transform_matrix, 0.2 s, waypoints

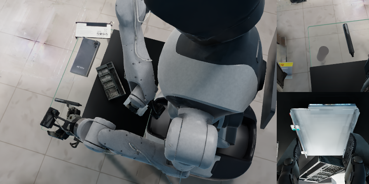R 200 66 30, 13 -5 -99, 37 93 0, 70. L 465 250 215, 82 -10 -56, -13 -99 -1, 121. Camera 121 321 1128, 7 -27 -96, -97 -26 0
right matrix: -0.922 0.366 0.127 0.200 0.364 0.930 -0.046 0.066 -0.135 0.004 -0.991 0.030; gripper: 0.070
left matrix: 0.558 -0.130 0.819 0.465 -0.083 -0.991 -0.100 0.250 0.825 -0.012 -0.564 0.215; gripper: 0.121

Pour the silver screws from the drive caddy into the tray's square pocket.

right matrix: -0.921 0.371 0.123 0.199 0.368 0.929 -0.044 0.067 -0.131 0.005 -0.991 0.025; gripper: 0.059
